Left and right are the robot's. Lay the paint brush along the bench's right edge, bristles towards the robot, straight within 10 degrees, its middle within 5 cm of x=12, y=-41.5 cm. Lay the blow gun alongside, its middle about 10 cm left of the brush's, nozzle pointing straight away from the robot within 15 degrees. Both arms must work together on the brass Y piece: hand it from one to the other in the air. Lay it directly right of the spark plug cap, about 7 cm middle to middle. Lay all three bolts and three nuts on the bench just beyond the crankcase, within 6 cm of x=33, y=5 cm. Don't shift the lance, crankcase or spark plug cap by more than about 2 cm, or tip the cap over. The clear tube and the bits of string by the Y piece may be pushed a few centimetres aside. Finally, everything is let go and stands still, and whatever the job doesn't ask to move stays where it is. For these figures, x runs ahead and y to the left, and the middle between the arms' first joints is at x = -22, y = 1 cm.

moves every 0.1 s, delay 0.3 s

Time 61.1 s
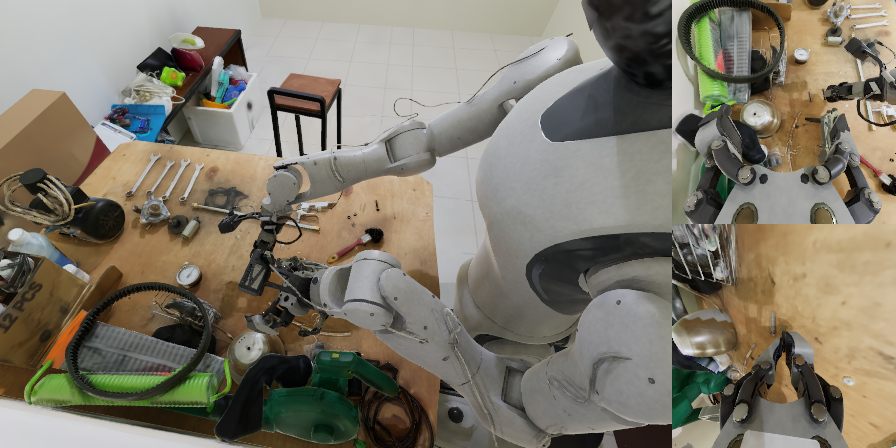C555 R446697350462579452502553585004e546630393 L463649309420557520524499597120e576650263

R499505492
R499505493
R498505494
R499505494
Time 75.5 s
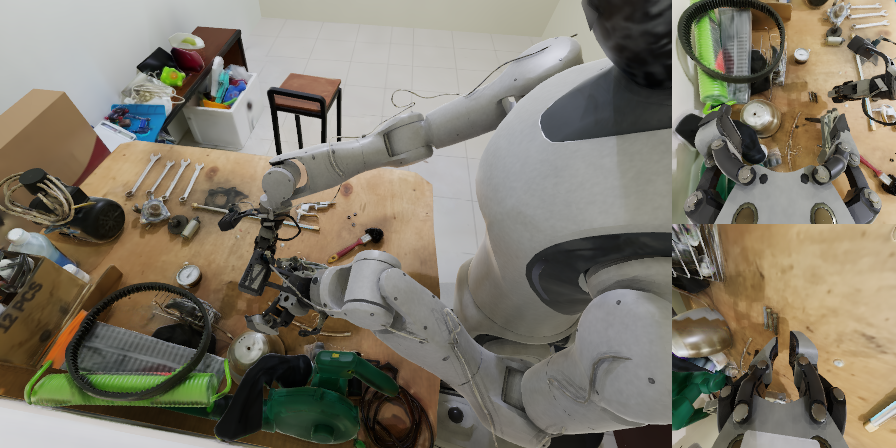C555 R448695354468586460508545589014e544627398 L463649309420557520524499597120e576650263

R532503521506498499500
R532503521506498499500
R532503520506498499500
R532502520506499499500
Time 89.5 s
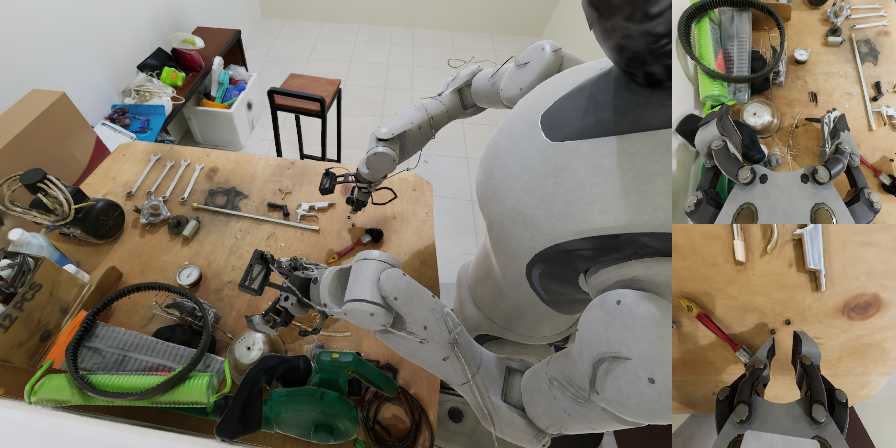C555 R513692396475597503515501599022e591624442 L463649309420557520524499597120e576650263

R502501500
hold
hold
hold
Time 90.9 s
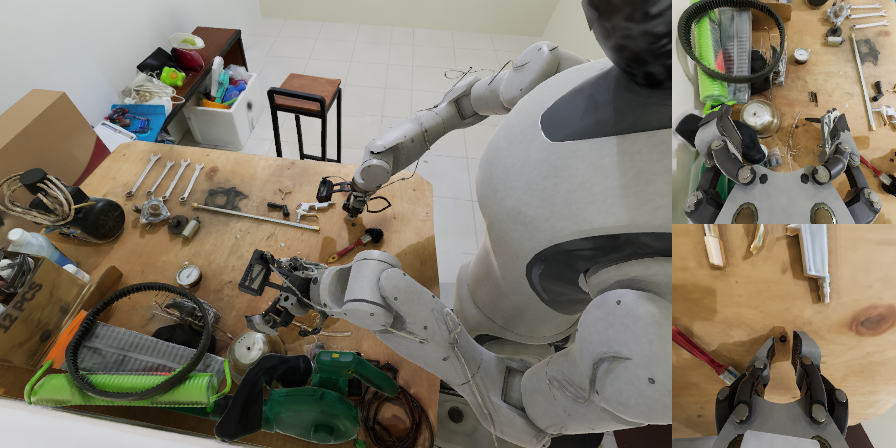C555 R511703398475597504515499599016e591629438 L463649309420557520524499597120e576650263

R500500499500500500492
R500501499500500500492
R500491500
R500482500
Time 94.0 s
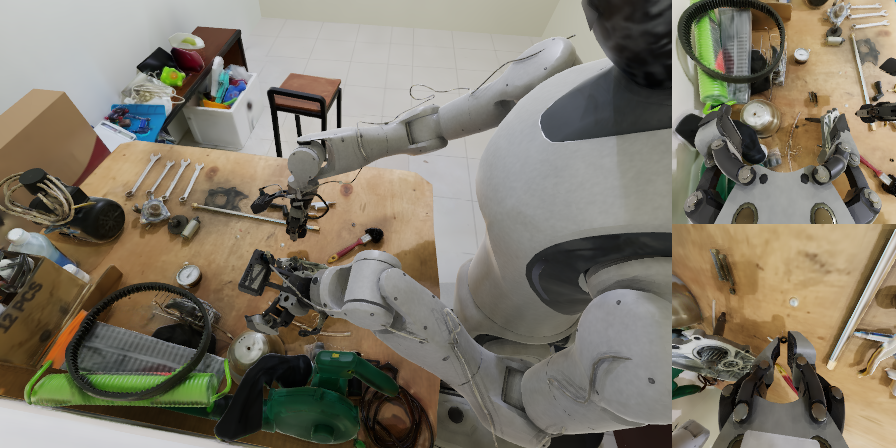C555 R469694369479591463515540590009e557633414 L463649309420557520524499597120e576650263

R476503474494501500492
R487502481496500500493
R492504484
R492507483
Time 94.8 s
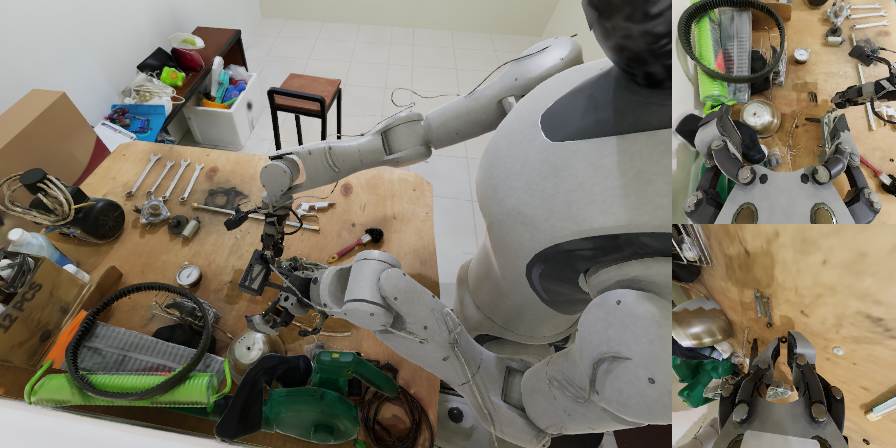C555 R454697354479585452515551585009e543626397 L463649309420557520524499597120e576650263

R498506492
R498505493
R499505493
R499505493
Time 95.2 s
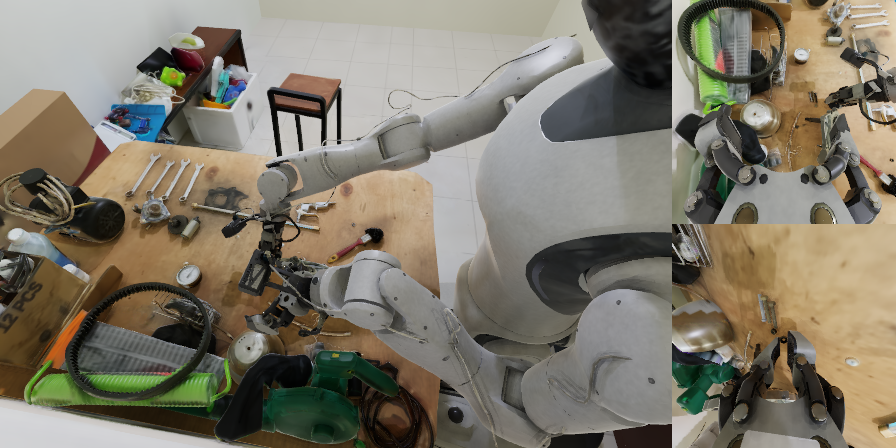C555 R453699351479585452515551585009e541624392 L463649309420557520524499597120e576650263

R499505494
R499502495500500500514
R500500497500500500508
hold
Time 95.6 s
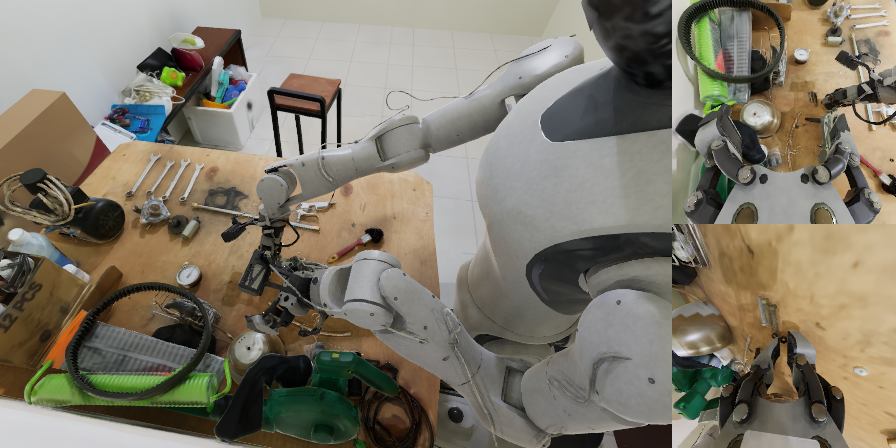C555 R452701349479585452515551585009e539623389 L463649309420557520524499597120e576650263

hold
hold
hold
hold
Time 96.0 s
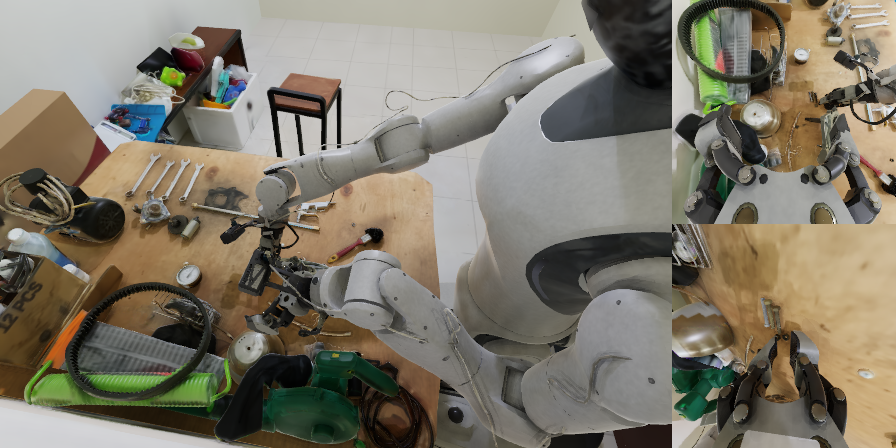C555 R452701348479585452515551585016e539622389 L463649309420557520524499597120e576650263

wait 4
R502492509
R505484518
R509483527
R513486530
R520491528503499501506
R525494525506498501506
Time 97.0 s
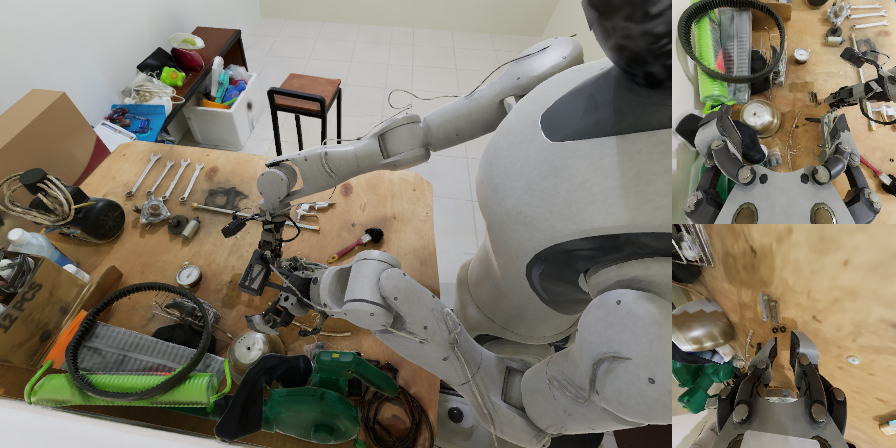C555 R453697352480586452515551585016e542625395 L463649309420557520524499597120e576650263

R529498519507498501500
R531500517507498501500
R533501516507497501500
R533501517508497501500
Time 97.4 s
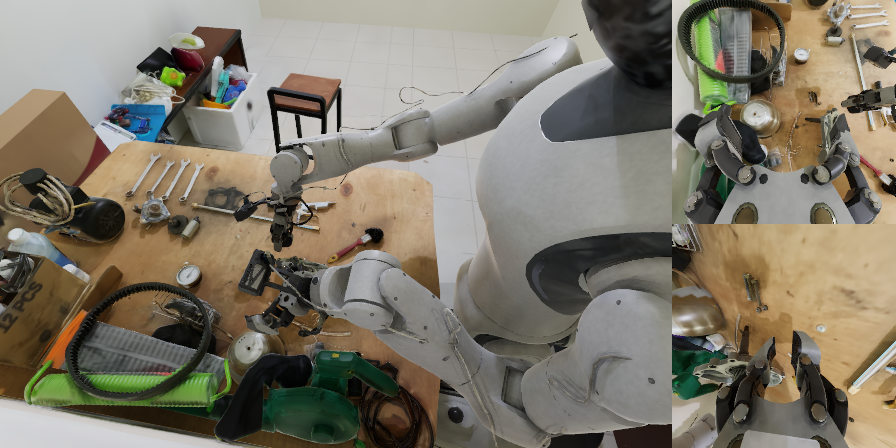C555 R462693362479588457514546588021e551631407 L463649309420557520524499597120e576650263

R533501516508497501500
R533500515507497501500
R533500516507497501500
R533501516508498501500
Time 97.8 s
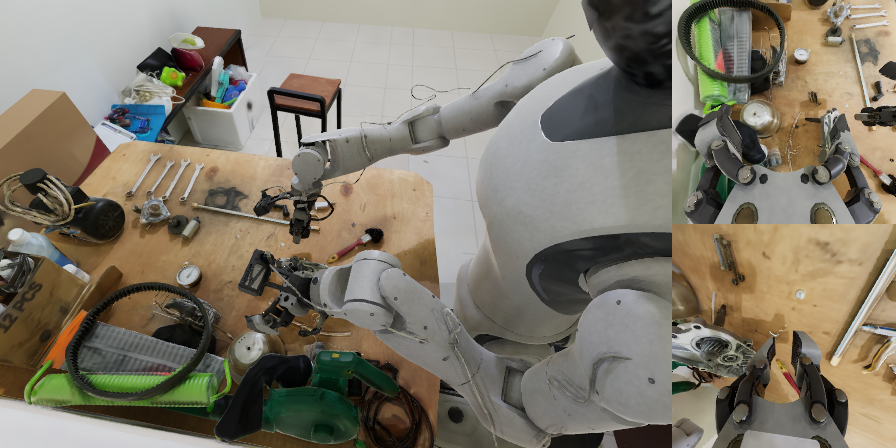C555 R474693369479592466510537593021e561634417 L463649309420557520524499597120e576650263

R533501515508498501500e521491525
R534501515507497501500e521488525
R533500518508497501500
R533500517508497501500
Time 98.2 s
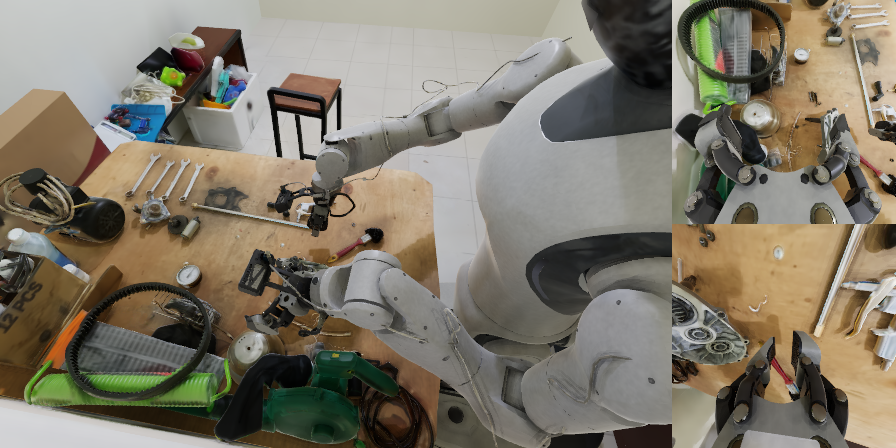C555 R487693375478594476507527596021e571633426 L463649309420557520524499597120e576650263

R533500515508497501500
R532501515508498501500
R520501509504498500500
R517500507503498500500
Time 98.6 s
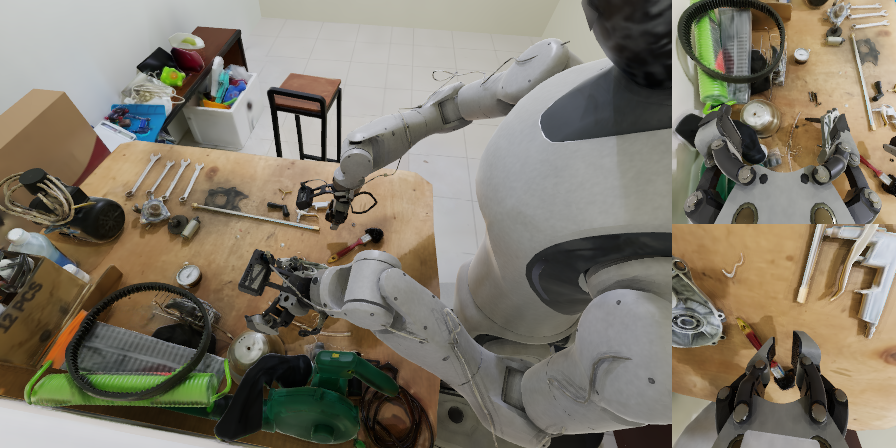C555 R500693381477596485503516599021e579629435 L463649309420557520524499597120e576650263

R518499509505499501500
R519500508505499501500
R513501505
R510500505502499500500
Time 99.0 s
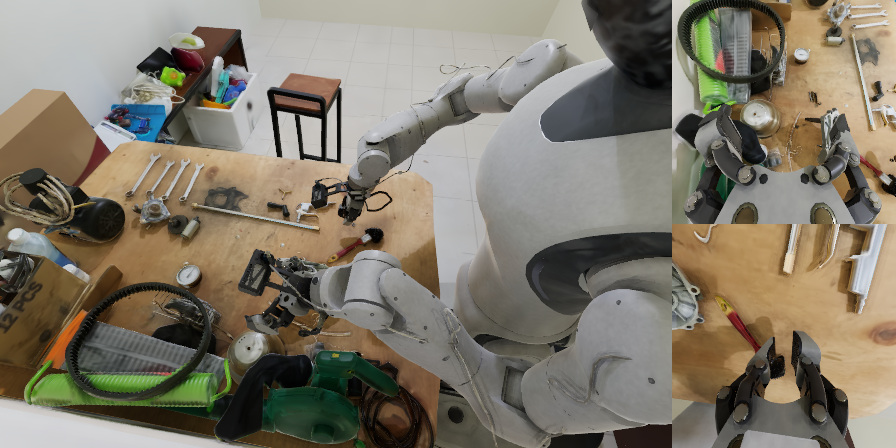C555 R509693385476597492500508600021e585626439 L463649309420557520524499597120e576650263

R510500505
R509500504502499500500
R508500504
R507500503502499500500
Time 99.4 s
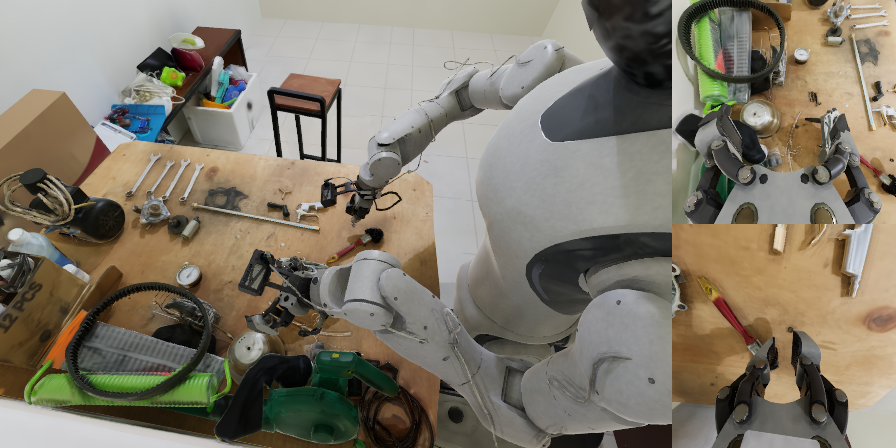C555 R514693388475597496499504600021e588624442 L463649309420557520524499597120e576650263

R507500503
R508500502502500500500
R505500502
R503500500
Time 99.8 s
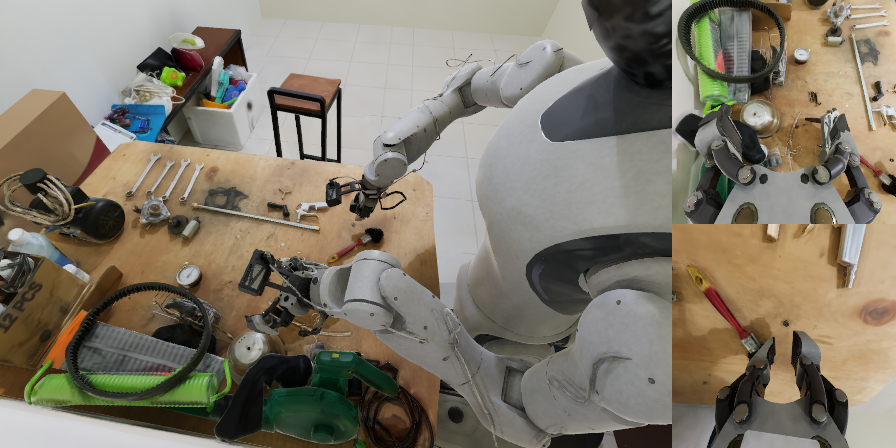C555 R517693389475597498498501600021e590622443 L463649309420557520524499597120e576650263

hold
hold
hold
R496509500
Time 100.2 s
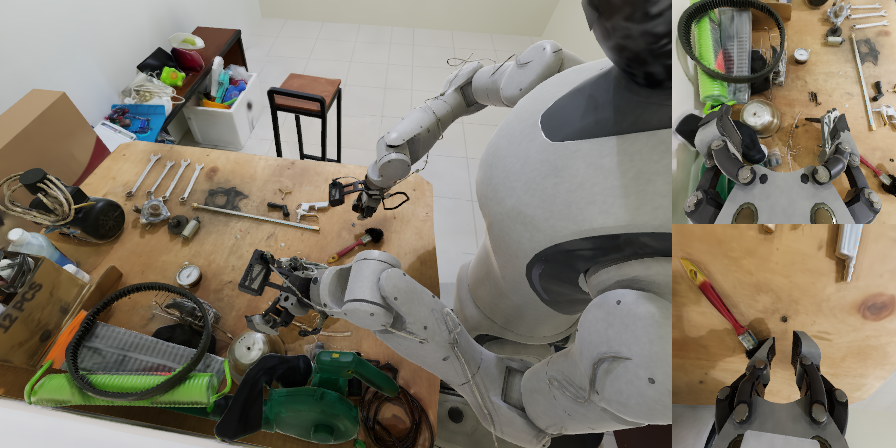C555 R519693390474597500498500600021e591622443 L463649309420557520524499597120e576650263

R492518500
R491521499
R492521499
R494516499
R497512498
R498506498499499500479e503508494
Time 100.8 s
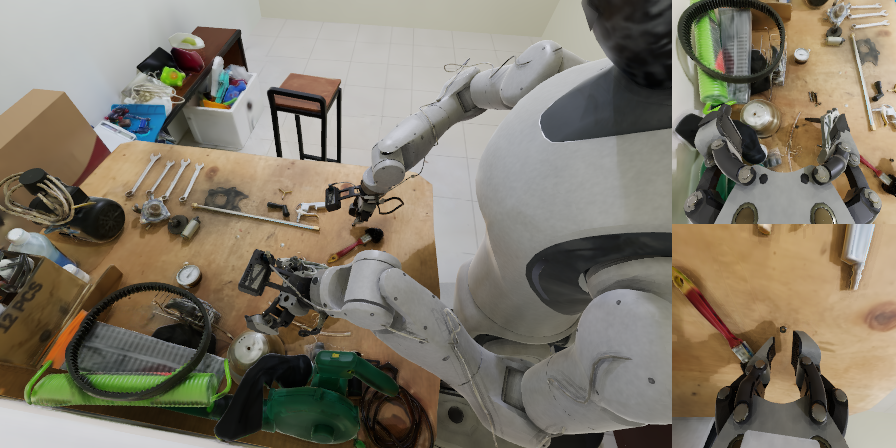C555 R516699390474597500498499600021e590625441 L463649309420557520524499597120e576650263

R500502499499499500479e504506496
R500501499499501500491
R500500499500500500493
R500500499500500500493
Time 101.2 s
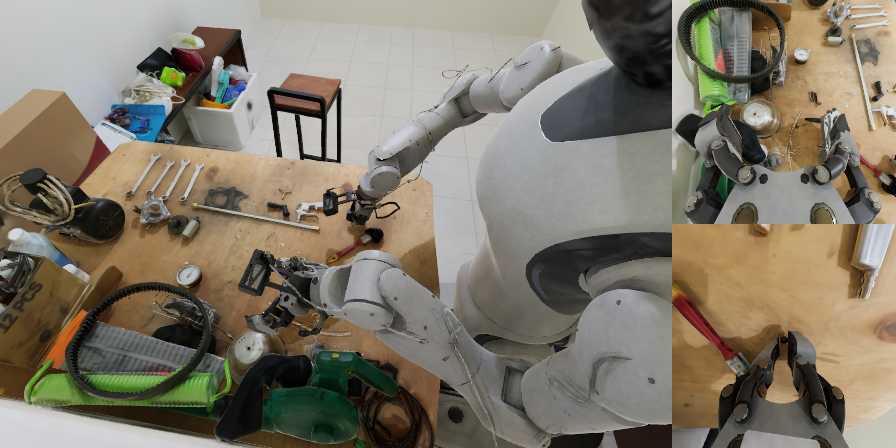C555 R514703390474597500497500600009e590627439 L463649309420557520524499597120e576650263

R500500499500500499493
R500491499
R499482499
R498477500
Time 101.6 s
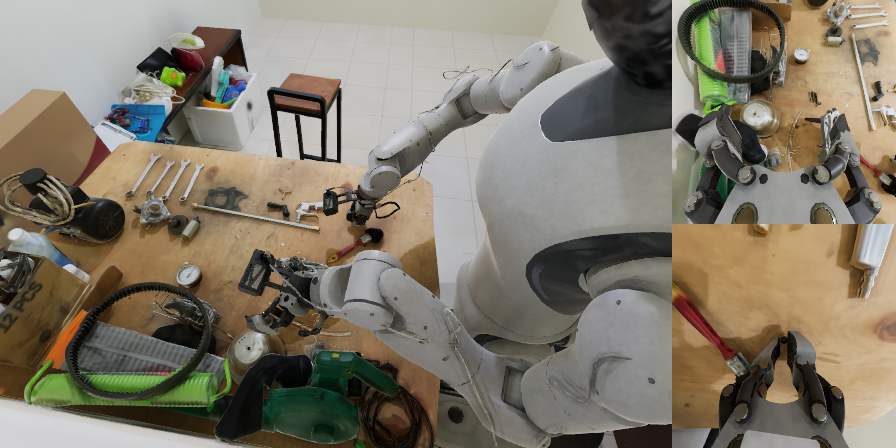C555 R514703390475597499498500600009e591628439 L463649309420557520524499597120e576650263

R497476502
R498485502
R497494502
R499499501
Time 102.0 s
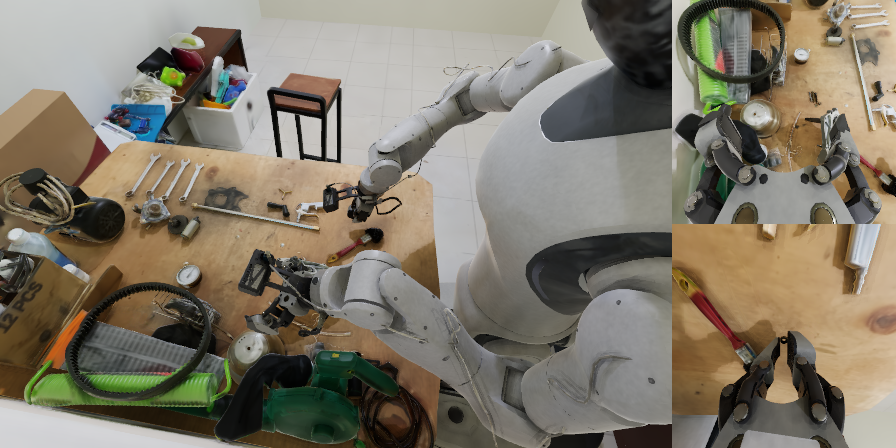C555 R515697389476597499498500600009e590626440 L463649309420557520524499597120e576650263

hold
R499498501
R499498501
hold
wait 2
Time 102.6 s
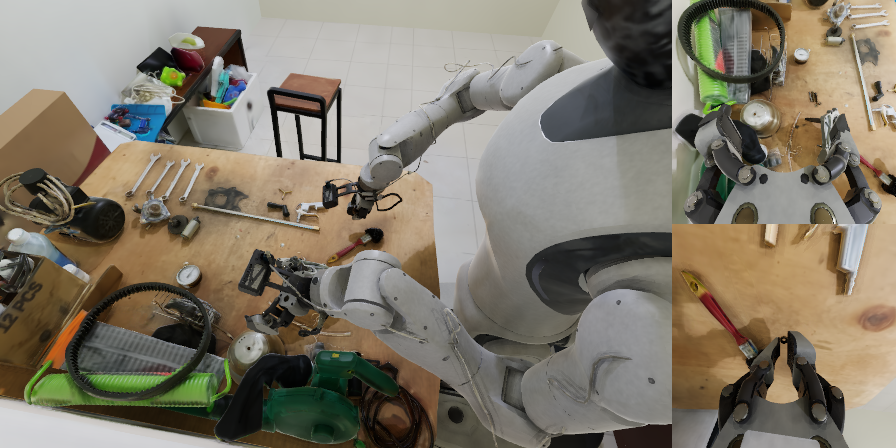C555 R515695390475597499498500600009e589625441 L463649309420557520524499597120e576650263

R489500494495501500493
R478499488491501500493
R470499485489502500493
R468499483488502500493
R466499483487502500493
R466498482487502500493
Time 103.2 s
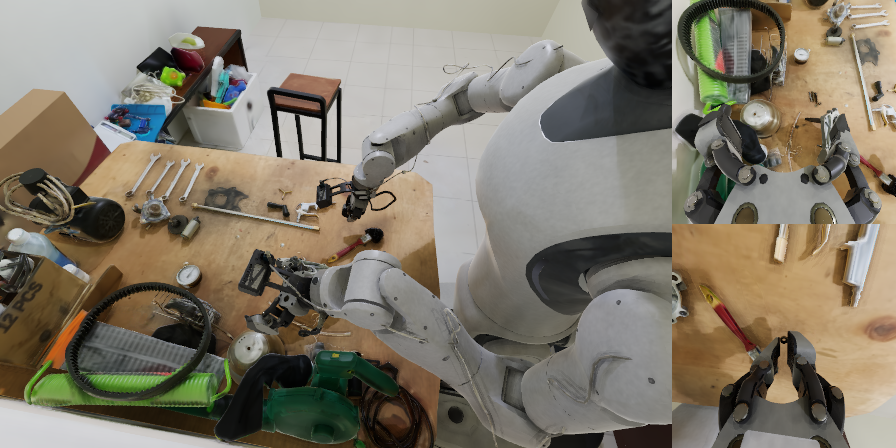C555 R509694387476597491499509600009e587627439 L463649309420557520524499597120e576650263

R467498483488502500493
R467498482487502499493
R467498482487502499493
R466498482488502500493
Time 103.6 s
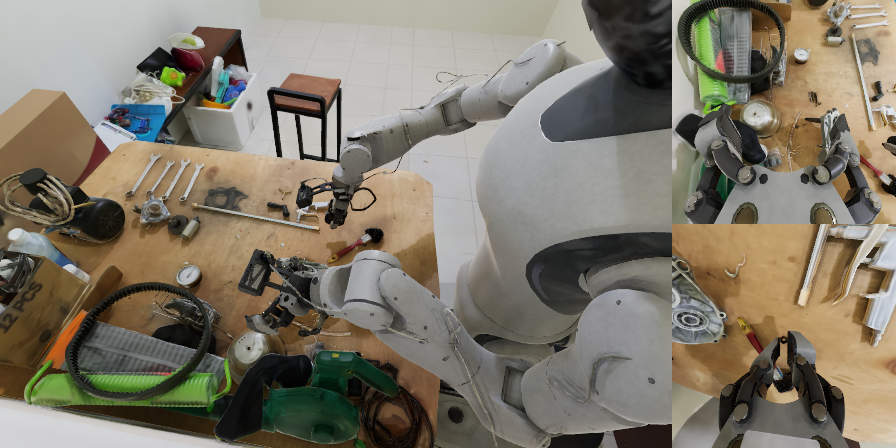C555 R497694380477594474501527596009e581632433 L463649309420557520524499597120e576650263

R467498482487502500493
R467498482487502499493
R467499482488503499493
R467498481487502499493
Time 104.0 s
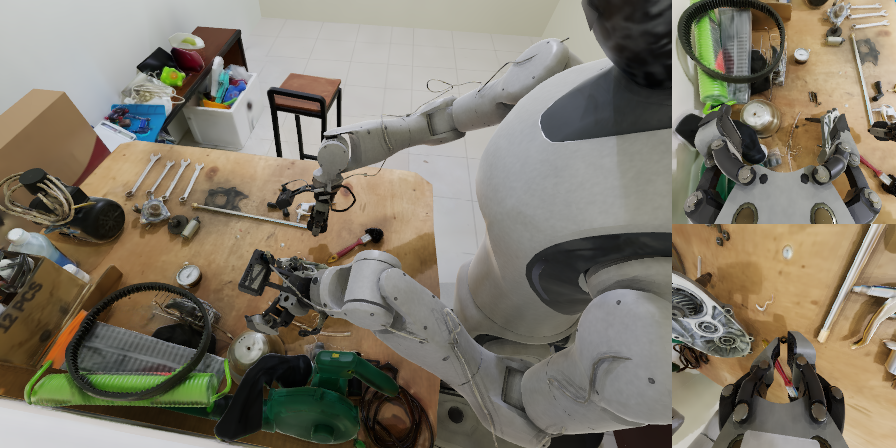C555 R484694373477588458503544590009e572635425 L463649309420557520524499597120e576650263

R468498480487502499493
R468498481488502499493
R470501477489502500493
R473503476491502500493
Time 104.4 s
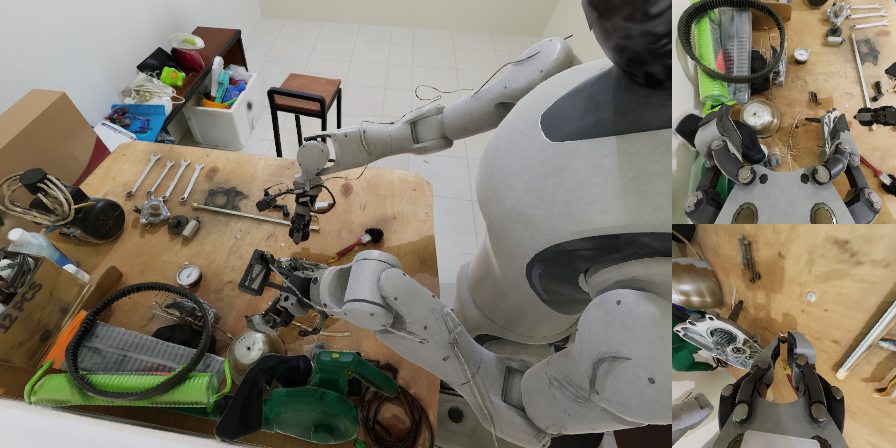C555 R471693366477579443506559580009e562635416 L463649309420557520524499597120e576650263

R485502483494501499493
R490503484
R491507483
R492507481
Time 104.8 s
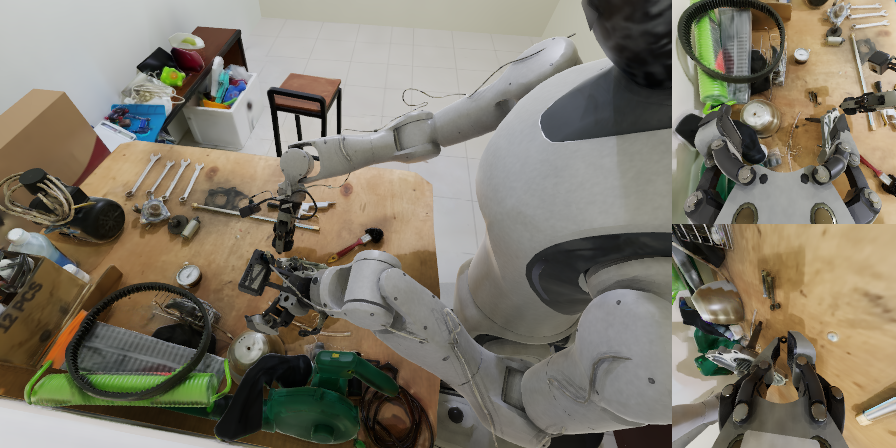C555 R460694358476571433509570571009e552632407 L463649309420557520524499597120e576650263

R495505486499499500493
R497505489
R497506491
R498506492
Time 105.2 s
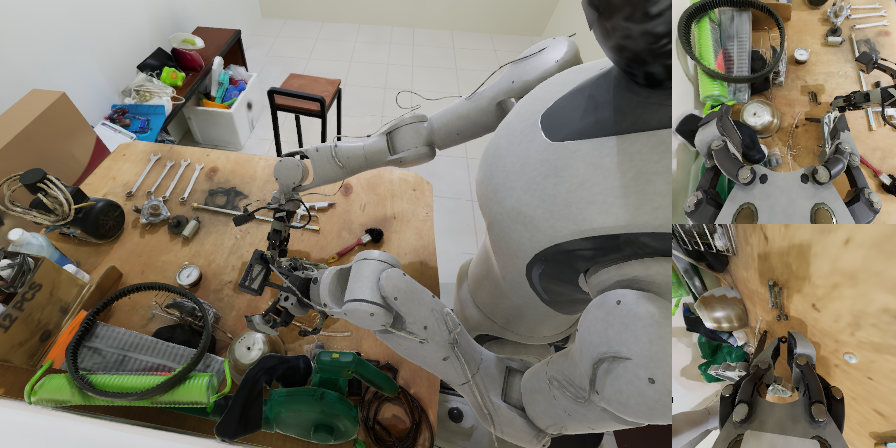C555 R457696353476569432509571570009e547630401 L463649309420557520524499597120e576650263

R498505493
R499505493
R499505493
R499505493
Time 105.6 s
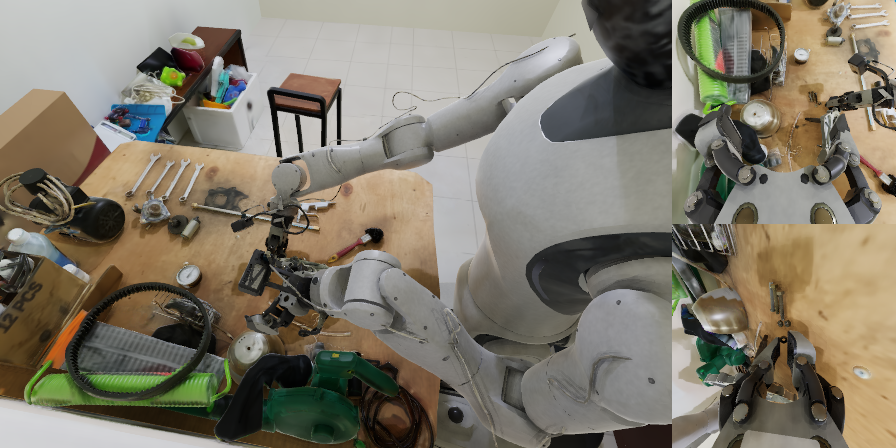C555 R456699350476569432509572569009e545628397 L463649309420557520524499597120e576650263

R499503496500500500514
R500501497500500500508
hold
hold
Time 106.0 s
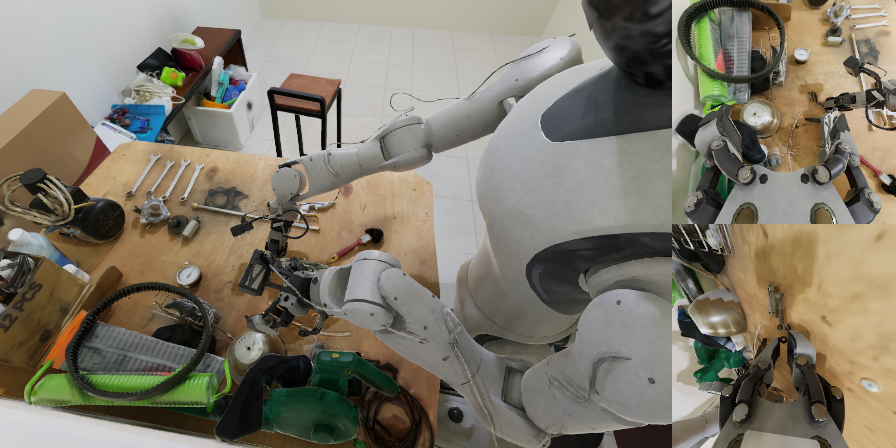C555 R455701348476569432509572569010e543627395 L463649309420557520524499597120e576650263

hold
hold
hold
hold
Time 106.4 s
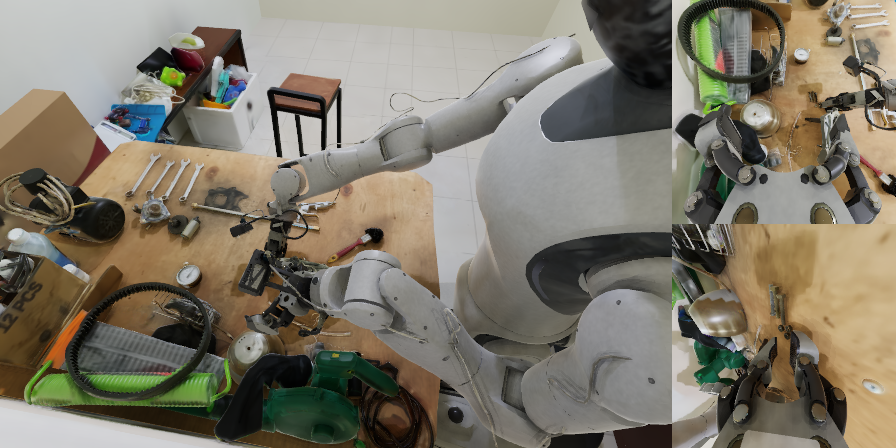C555 R455700347476569432509572569016e543627395 L463649309420557520524499597120e576650263

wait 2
R502492509
R504484517
R508483527
R512485529501499501500
R520489526505496502524
R525490521508494503524
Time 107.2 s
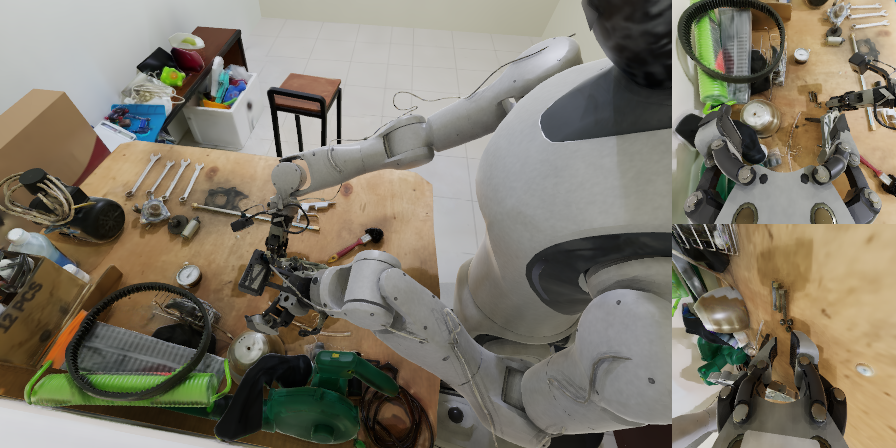C555 R456696351477569432509572569016e547629399 L463649309420557520524499597120e576650263

R530493514510492503514
R532494511512491503500
R533495508512491503500
R533495508512491503500
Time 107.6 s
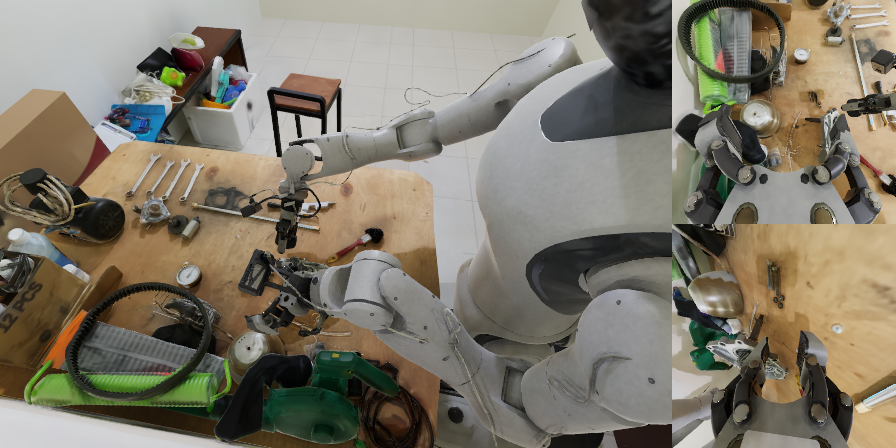C555 R465691359479574436502566575039e555633410 L463649309420557520524499597120e576650263

R534497508512490503500
R534497508512490504500
R534499508512490503500
R534499508512490503500
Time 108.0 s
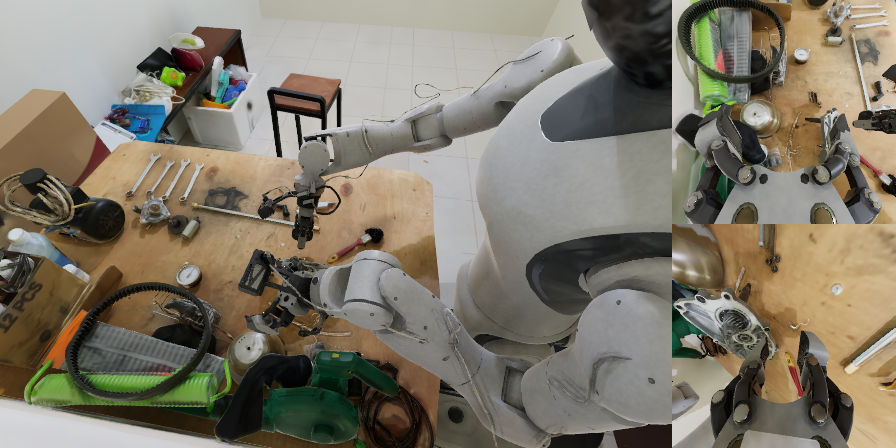C555 R478689362483583447489552585039e564634419 L463649309420557520524499597120e576650263

R534500507512491503500e512487523
R535500507513490503500e510485523
R533500509513490504500
R531499508512490504500
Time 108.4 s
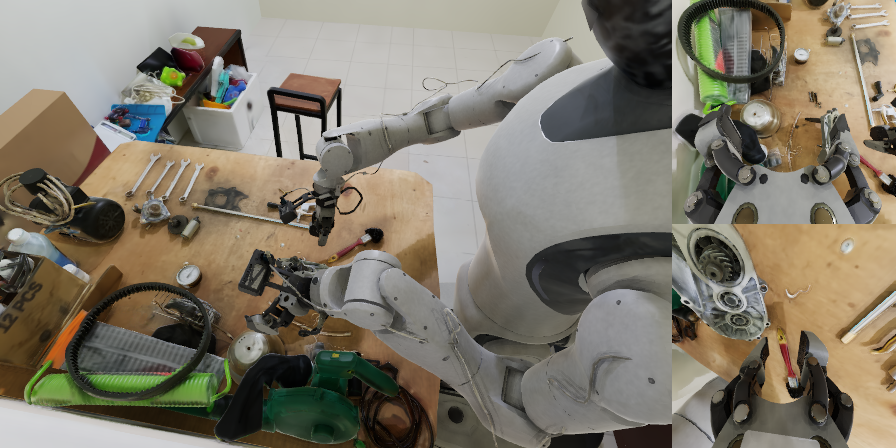C555 R491688365485590460475535590039e570632427 L463649309420557520524499597120e576650263

R521501505507494501500
R518501504506495501500
R519501506508495502500e501486512
R521501504507494501500e499485513
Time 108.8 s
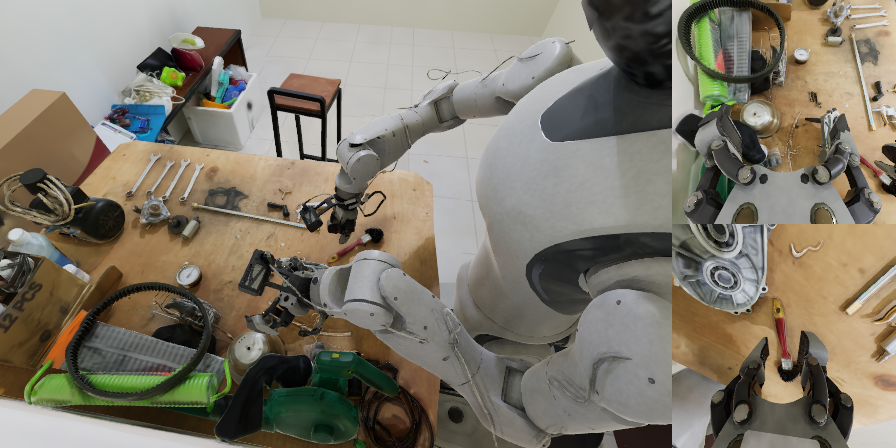C555 R504688367484595474461519590039e574628434 L463649309420557520524499597120e576650263

R511499505505496501500
R508499505504497501500
R509500504504497501500
R509500503504498501500
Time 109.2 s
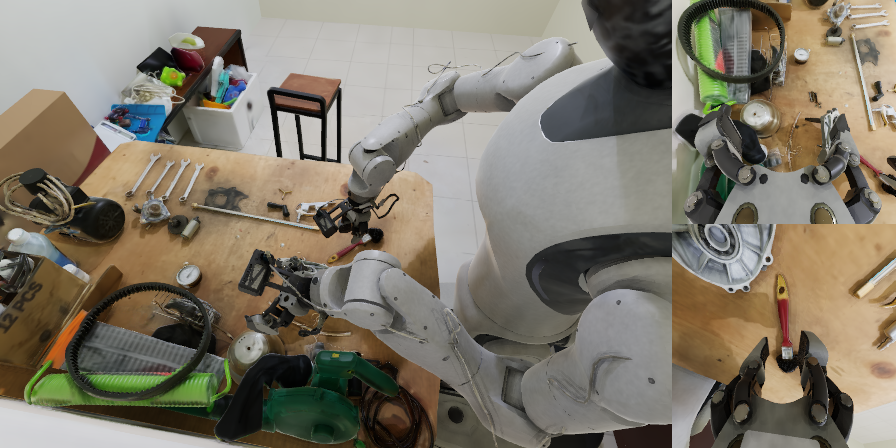C555 R511689368484597481455510589039e575624437 L463649309420557520524499597120e576650263

R508500503503498501500e496489506
R507500503503498501500e495487507
R505499505504498501500
R506499503503498501500
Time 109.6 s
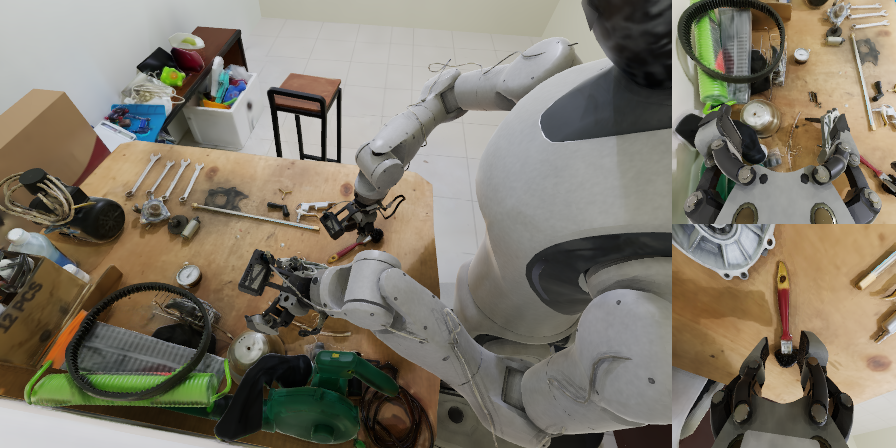C555 R515689369484598485451505587039e575623438 L463649309420557520524499597120e576650263

R505500502
R503500502
R501500502e497494502
Re497494502
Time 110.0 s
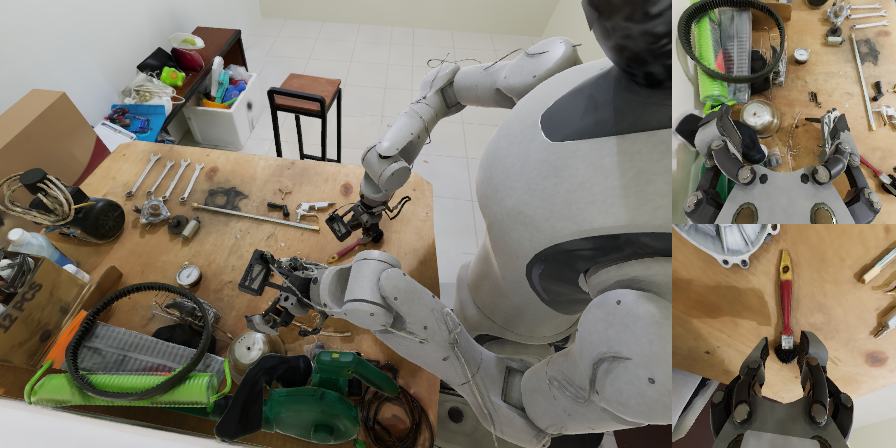C555 R517689369483598489449501586039e574620440 L463649309420557520524499597120e576650263

R498499503
R498499502
hold
hold
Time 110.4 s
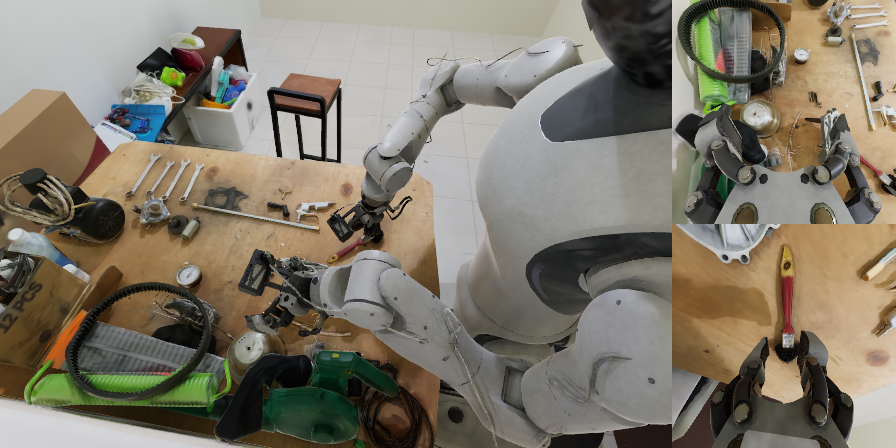C555 R518689370483598489449501586039e573619441 L463649309420557520524499597120e576650263

hold
hold
hold
R497510500500498500500
R494520501500497500500
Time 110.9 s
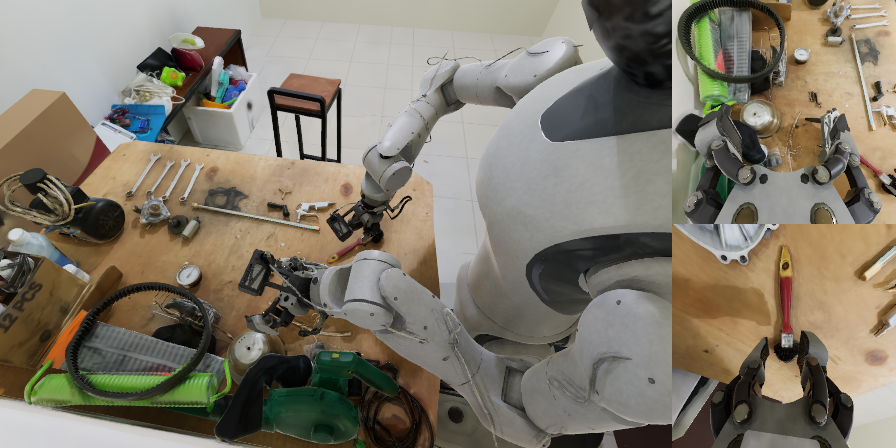C555 R518689370483598489449500586040e573619441 L463649309420557520524499597120e576650263

R495526499
R496527497
R498522496
R500517496
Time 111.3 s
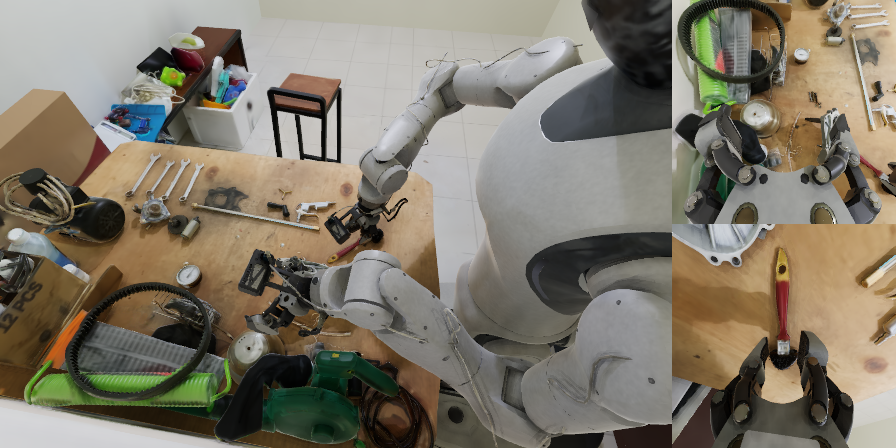C555 R515694371482598489447500585040e573620440 L463649309420557520524499597120e576650263

R501509497500499500460
R502503498500499500460
R501500498500499500475
R501500498500499500482
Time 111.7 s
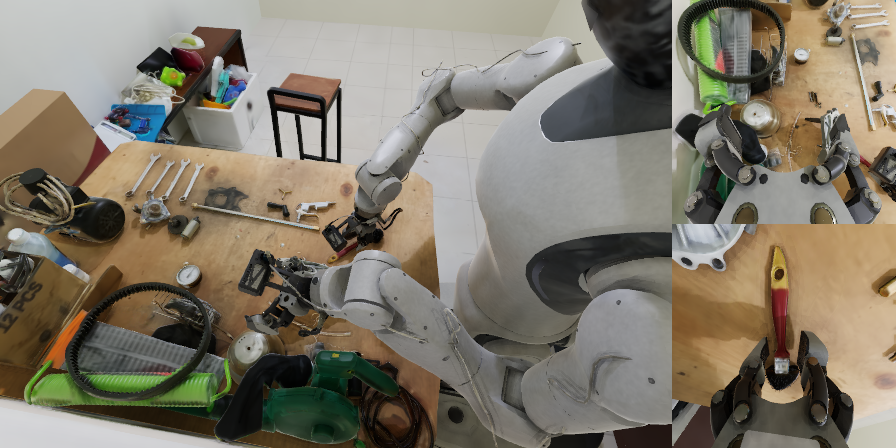C555 R514702370483598489447500585032e572623437 L463649309420557520524499597120e576650263

R501500498500500500482
R501500499500500500482
R501490499
R500480499
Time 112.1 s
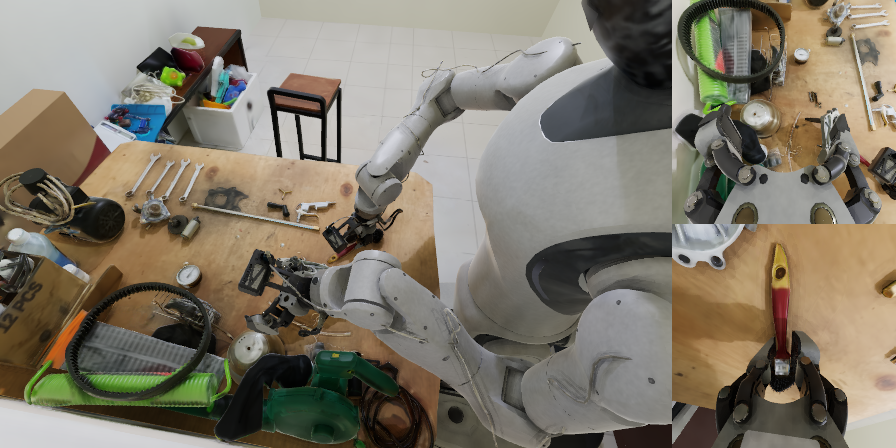C555 R514702370483598489446500584019e572623437 L463649309420557520524499597120e576650263

R497474500
R497474501
R497484501
R497494501e496493503
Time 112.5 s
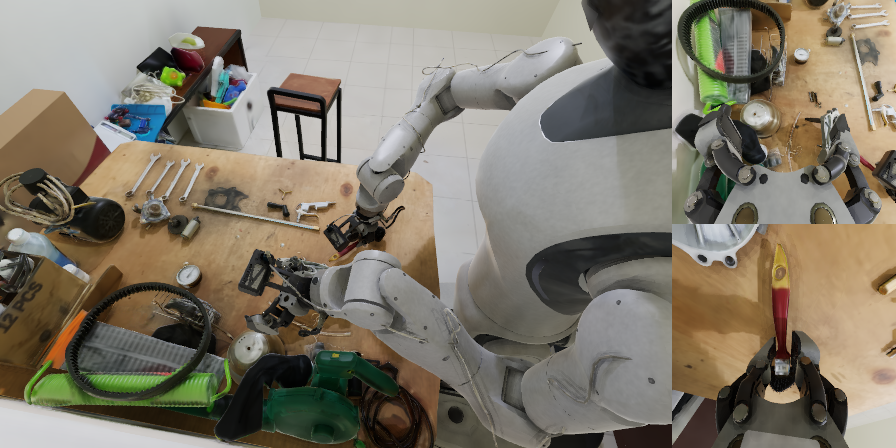C555 R515698369483598489446500584019e572622438 L463649309420557520524499597120e576650263

R499499502e497495502
R498499503
R499499501
hold
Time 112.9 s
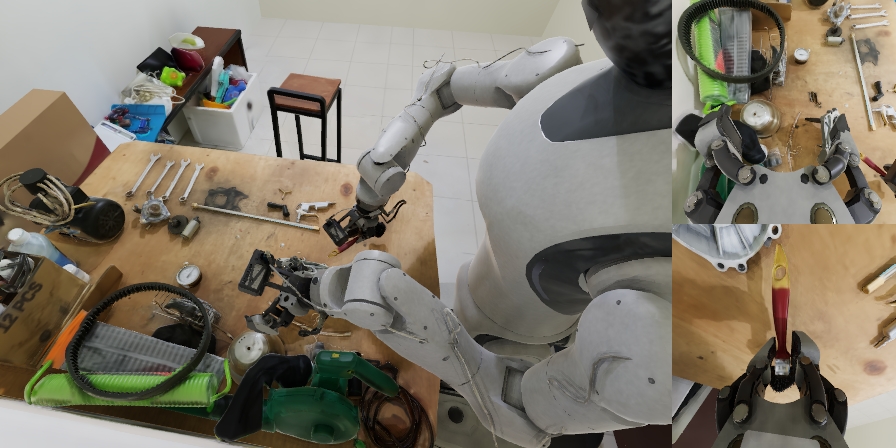C555 R515693369483598489446500584019e571619439 L463649309420557520524499597120e576650263

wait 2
R500500512500503500490
R501501522500505500490
R502502531500507500490
R504502533500508499490
R504502535501509499490
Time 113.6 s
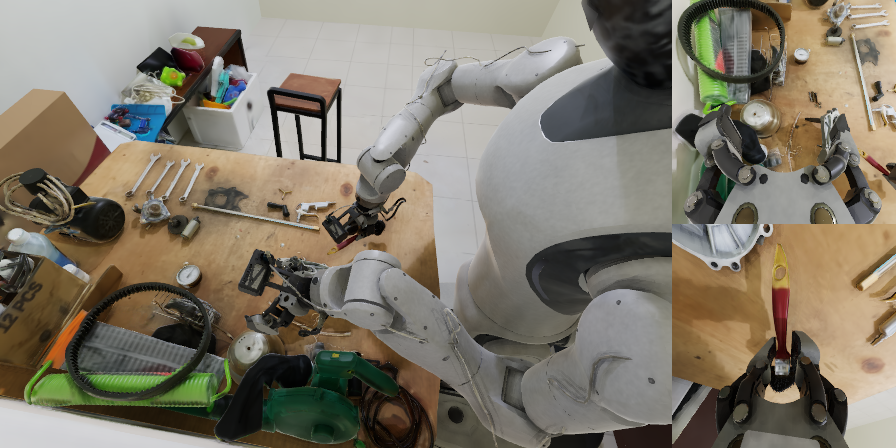C555 R514692372482598489448500586019e573618441 L463649309420557520524499597120e576650263

R504501535501508500490
R504502535500508500490
R504502535500508500490
R504502536501508499490
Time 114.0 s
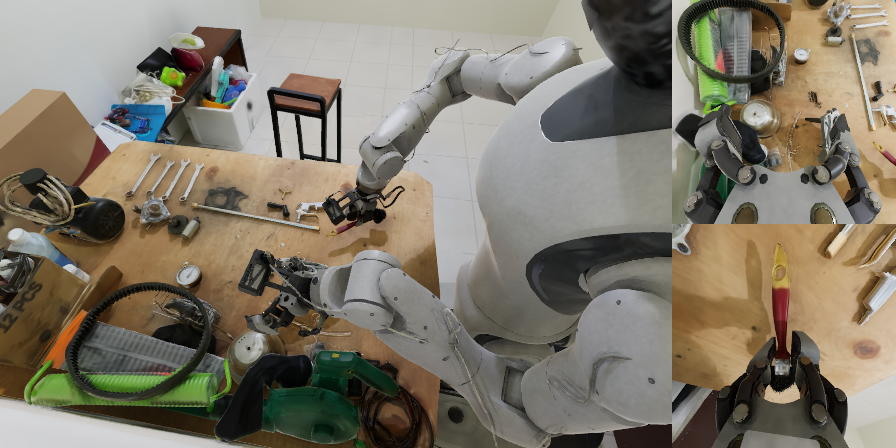C555 R515693385481598492458500591019e580613446 L463649309420557520524499597120e576650263

R504502536501509499490
R503502535500509500490
R504502535500508500490
R504502536501508499490
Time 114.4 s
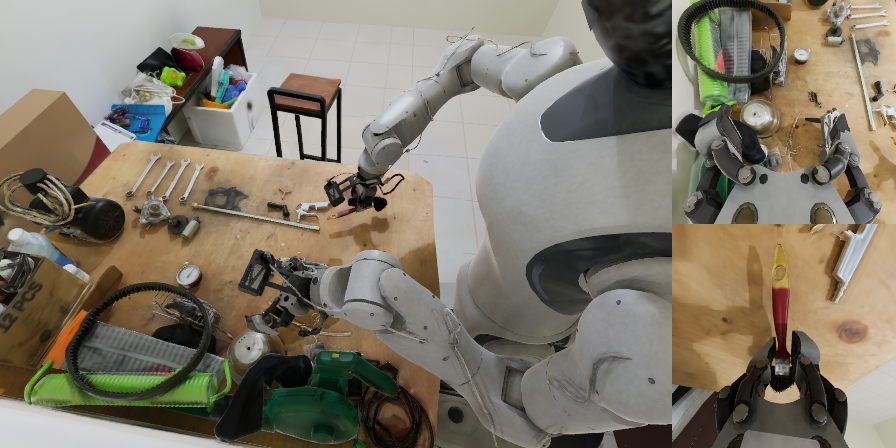C555 R517693399481598494469500595019e587608450 L463649309420557520524499597120e576650263

R504502536501508499490
R503502535501508500490
R503502536501509500490
R504502536500509500490
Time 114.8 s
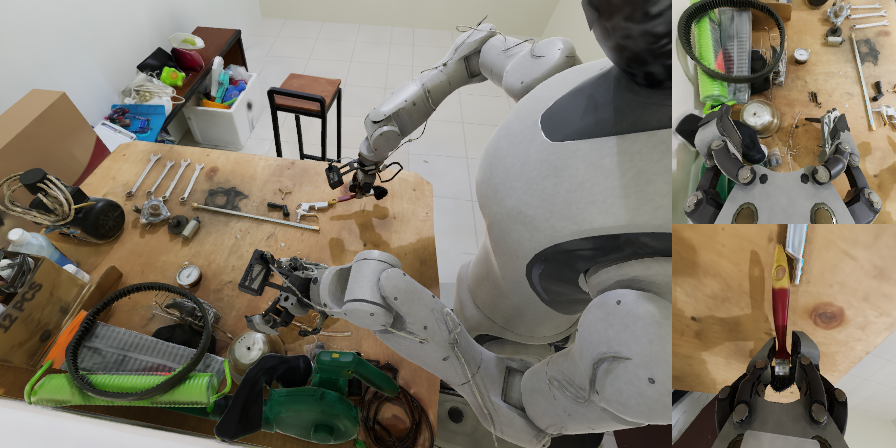C555 R518693412480598496480500598019e593603453 L463649309420557520524499597120e576650263

R504502536500508500490
R504502536501508499490
R503502533501508499490
R502501521500505500490
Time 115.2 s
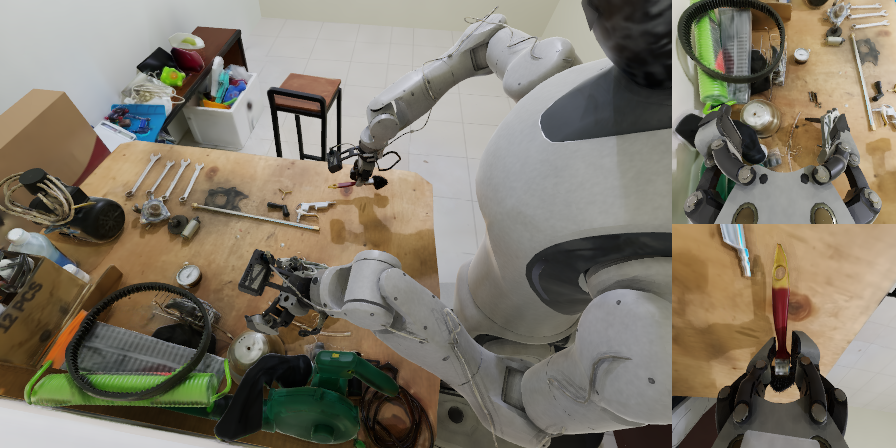C555 R519694426479598498492500600019e597598454 L463649309420557520524499597120e576650263

R502505517500504500490
R502508516500504500490
R503508516500504500490
R503507512
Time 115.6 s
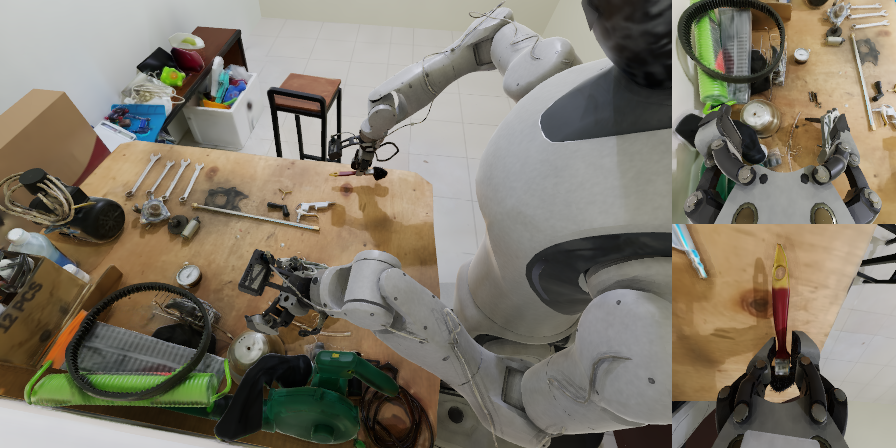C555 R519694437480598500501500600019e600596455 L463649309420557520524499597120e576650263

R503508507
R502509503500501499490
R502510500
R501509500
